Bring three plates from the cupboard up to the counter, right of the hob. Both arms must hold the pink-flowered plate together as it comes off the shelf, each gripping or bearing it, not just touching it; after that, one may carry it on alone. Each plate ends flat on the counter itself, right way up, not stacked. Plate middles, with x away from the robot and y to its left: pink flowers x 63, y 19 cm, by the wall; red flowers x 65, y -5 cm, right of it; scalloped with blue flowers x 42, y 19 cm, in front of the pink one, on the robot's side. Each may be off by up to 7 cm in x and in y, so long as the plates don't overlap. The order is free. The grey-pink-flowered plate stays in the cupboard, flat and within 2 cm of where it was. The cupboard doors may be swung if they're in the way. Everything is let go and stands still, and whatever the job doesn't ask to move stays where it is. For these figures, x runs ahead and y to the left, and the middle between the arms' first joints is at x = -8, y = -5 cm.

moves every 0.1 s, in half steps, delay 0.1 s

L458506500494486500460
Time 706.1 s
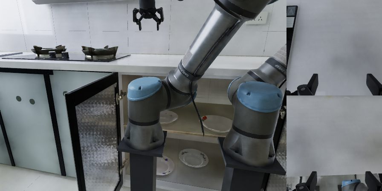C518 R582457446513589545597498475088 L506494492510589545597501477087

L414512499487472499460
L371516496483460497460
L364516492482458496460
L353516486483454494463
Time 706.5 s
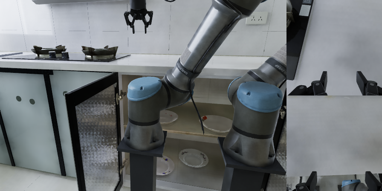C518 R582457446513589545597498475088 L484497491502593537600498501042

L349516482482452493473
L343516476486452492482
L344516472486454492500
L344516466490454490500
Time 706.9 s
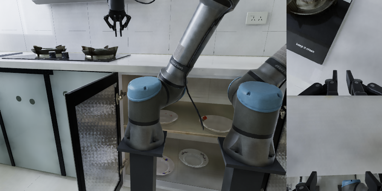C518 R582457446513589545597498475088 L456500487497596528595494531019

L346516465490456490500
L344516458493456490500
L346516456496456490500
L349516451499458490500
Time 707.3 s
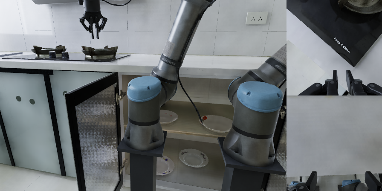C518 R582457446513589545597498475088 L431503480496597523584491554019

L349516451501460490500
R487512516506498489460 L350516446503462492500
R477526531511494475460 L351514445504460493500
R463536545518490462460 L357514442507462493500
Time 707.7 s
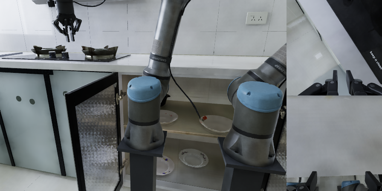C518 R580460449520585549597490477063 L400507469496597524565485575019

R458538548523486458463 L360514442508464494500
R449538551527482453479 L367516441510468496500
R446538551530480450486 L371514442510470496500
R442534547532476450500 L384512444510474496500
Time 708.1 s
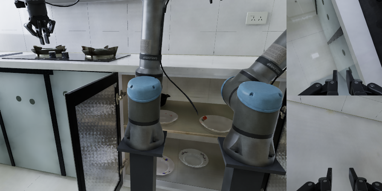C518 R572466458535569563593468483033 L379509460494596528549479584019

R439532544534474449500 L392512449510476499500
R435530540535470450500 L409512455508478500500
R432528537535468450500 L417510459508480500500
R431528530534462452500 L452504475506490500500
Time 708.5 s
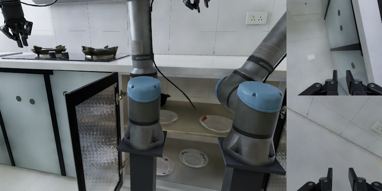C518 R559473466539537584580440490033 L360511450490594532536473589019

R428528527532460453500 L477502489
R426530520531458455500
R424532517530456456500
R418538509527452453500
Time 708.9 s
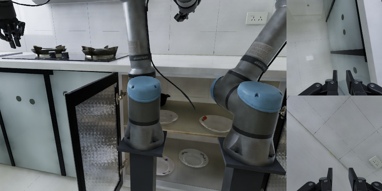C518 R548477469524513596564423495033 L359511450490594533536473589019

R414544504524448453500
R398566492520434446500
R388586482517424441500
R392606466507420442500
